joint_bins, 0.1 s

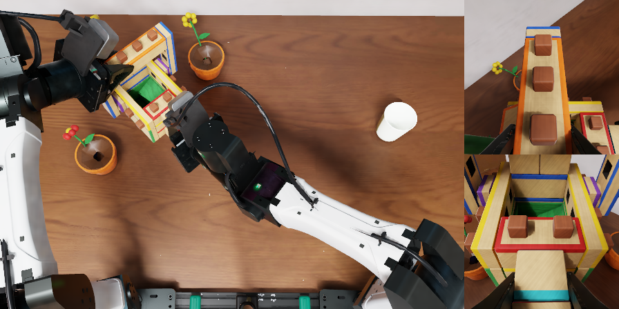R joints 55 95 64 8 10 4, 329 137 239, 68 63 -38, 68 -73 0, 32. L joints 14 87 90 -53 47 44, 389 220 340, 61 -59 -52, -72 -69 -7, 31. Camera 24 31 901, 34 0 -94, 0 -100 0

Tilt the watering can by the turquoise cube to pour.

128 127 131 124 128 128 86 128 128 128 128 128 128 0
